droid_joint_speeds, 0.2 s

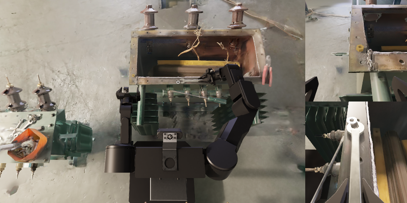R joints -64 35 70 -40 7 76 -47, 517 -241 209, -2 83 -55, 100 2 0, 18. L joints -2 -5 1 114 6 1 -43, 439 220 246, 93 -2 -36, -2 -100 1, 99. Camera -2 54 1350, 31 2 -95, 0 -100 -2

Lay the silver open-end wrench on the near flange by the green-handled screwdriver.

[-0.02, 0.01, 0.00, -0.01, 0.00, 0.02, -0.01, 1.00, 0.00, 0.00, 0.00, 0.00, 0.00, 0.00, 0.00, 0.01]
